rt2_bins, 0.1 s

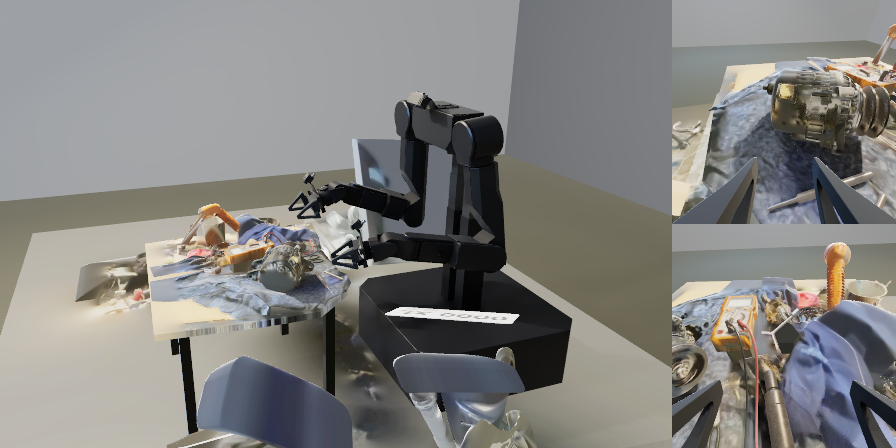R 444 -220 150, 93 3 -36, 2 -100 -4, 99. L 425 135 115, 93 -28 -25, -29 -96 3, 43. Camera 984 1689 827, -32 -88 -34, -94 34 0

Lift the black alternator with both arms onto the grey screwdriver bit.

0 128 128 128 128 128 128 2 128 120 122 127 128 121 143
